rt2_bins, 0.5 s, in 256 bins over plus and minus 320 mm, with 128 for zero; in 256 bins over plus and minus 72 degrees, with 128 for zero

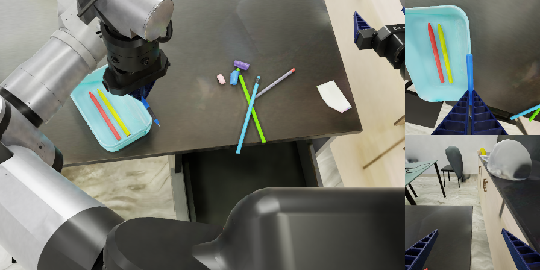R 532 -214 493, 94 15 -30, 16 -99 -2, 103. L 393 264 393, 0 1 -100, 51 -86 0, 6. Camera 4 199 1160, 37 -7 -93, -2 -100 6

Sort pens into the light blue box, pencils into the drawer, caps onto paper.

0 128 128 128 128 128 128 0 125 160 125 127 128 131 255
